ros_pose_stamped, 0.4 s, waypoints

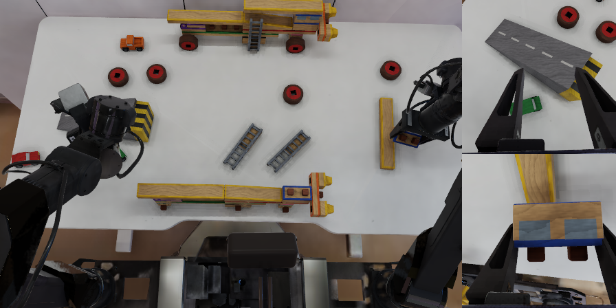R 341 -386 63, -7 22 -97, -18 -96 -20, 63. L 328 304 203, 68 34 -65, 48 -88 5, 47. Camera -1 33 954, 32 0 -95, 0 -100 0
right_pose: {position: {x: 0.3408, y: -0.3862, z: 0.0633}, orientation: {x: -0.989, y: 0.088, z: 0.047, w: 0.106}}
right_gripper: {position: 0.0632}
left_pose: {position: {x: 0.3285, y: 0.3038, z: 0.2027}, orientation: {x: -0.877, y: -0.233, z: -0.412, w: 0.082}}
left_gripper: {position: 0.0471}

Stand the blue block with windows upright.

right_pose: {position: {x: 0.2435, y: -0.3094, z: 0.0549}, orientation: {x: -0.954, y: 0.090, z: 0.277, w: 0.067}}
right_gripper: {position: 0.0218}
left_pose: {position: {x: 0.3285, y: 0.3037, z: 0.2025}, orientation: {x: -0.877, y: -0.233, z: -0.412, w: 0.082}}
left_gripper: {position: 0.0473}
